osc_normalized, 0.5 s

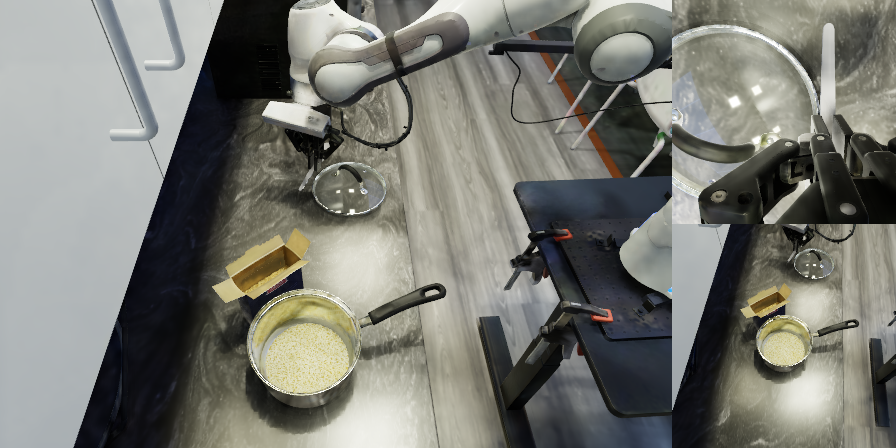R 711 -232 56, 2 10 -99, 89 -46 -3, 11. Camera 697 523 739, -3 -65 -76, -100 5 0

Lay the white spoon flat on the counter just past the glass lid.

[-0.135, -0.340, -0.070, -0.003, -0.010, -0.234, 1.00]
